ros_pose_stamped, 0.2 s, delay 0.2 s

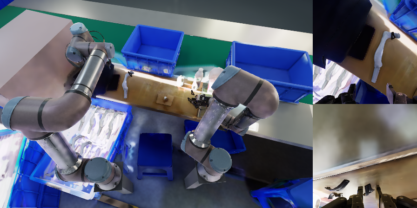R 492 -291 17, 54 56 -63, -72 70 0, 24. L 615 312 276, 4 -17 -98, 25 -95 17, 56. Camera -180 22 1066, 53 -3 -85, -7 -100 -1
right_pose: {position: {x: 0.4923, y: -0.2908, z: 0.0173}, orientation: {x: -0.350, y: 0.832, z: 0.169, w: 0.396}}
right_gripper: {position: 0.0241}
left_pose: {position: {x: 0.6151, y: 0.3125, z: 0.2758}, orientation: {x: 0.988, y: 0.129, z: 0.008, w: 0.087}}
left_gripper: {position: 0.0560}

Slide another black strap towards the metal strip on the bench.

right_pose: {position: {x: 0.4924, y: -0.2907, z: 0.0129}, orientation: {x: -0.351, y: 0.831, z: 0.170, w: 0.396}}
right_gripper: {position: 0.0244}
left_pose: {position: {x: 0.6153, y: 0.3125, z: 0.2757}, orientation: {x: 0.988, y: 0.129, z: 0.009, w: 0.087}}
left_gripper: {position: 0.0562}
